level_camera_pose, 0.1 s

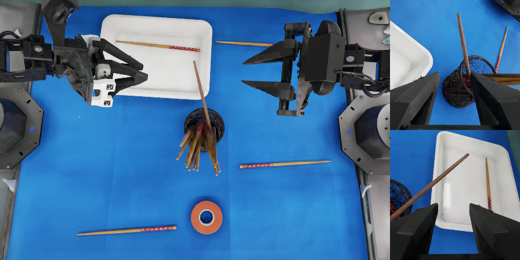R 107 441 204, -87 46 19, 5 -30 95, 28. L -94 440 203, 87 48 15, 39 -45 -80, 28. Camera 665, 2 98 21, 100 -2 0
R527610301413546519505470595028 L476610301587548515539455420028

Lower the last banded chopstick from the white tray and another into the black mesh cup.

R526612308419553524508470595029 L474613307581555520552448433029
